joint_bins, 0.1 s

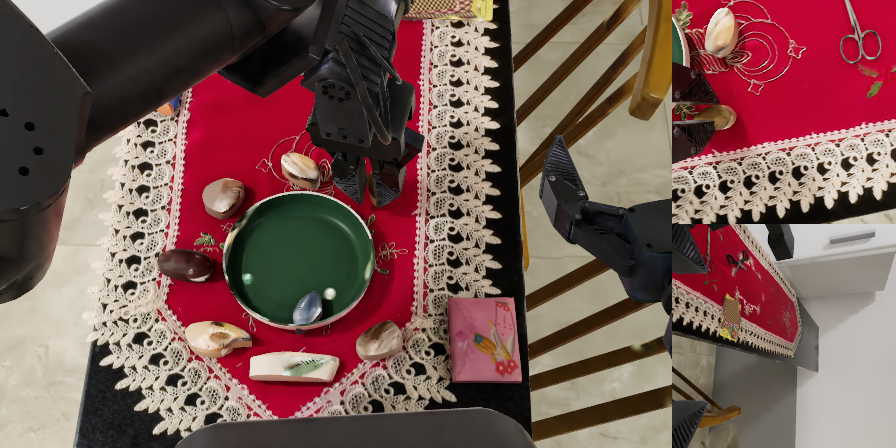R joints 3 -7 -10 -158 -17 74 4, 479 -217 204, 95 15 -25, 15 -99 -2, 103. L joints -97 2 -110 -46 161 57 52, 529 -26 31, 8 -7 -99, -26 -96 5, 14. Camera 0 -5 879, 50 1 -87, 0 -100 -1

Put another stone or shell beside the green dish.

128 128 128 128 128 128 128 255 128 128 128 128 127 128 128 0
